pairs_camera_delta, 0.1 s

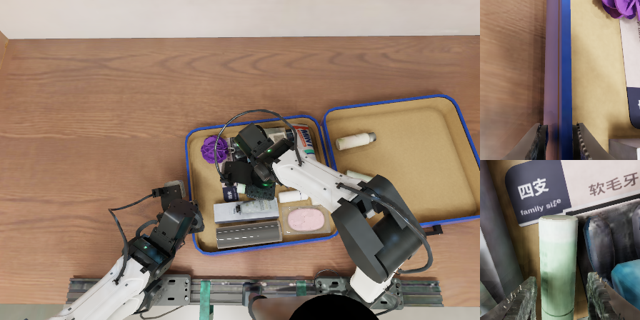R 37 68 895, -18 32 93, 12 -93 34, 33. L -126 118 885, 18 -35 92, 94 -22 -26, 15. Camera 914, -2 -34 -94

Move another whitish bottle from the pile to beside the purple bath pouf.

R: position x=+2 y=-27 z=-48 rotation rx=+3.1 ry=-1.9 rz=+1.2 grip=+18 | L: position x=+0 y=+0 z=+0 rotation rx=+0.0 ry=+0.1 rz=-0.1 grip=-7
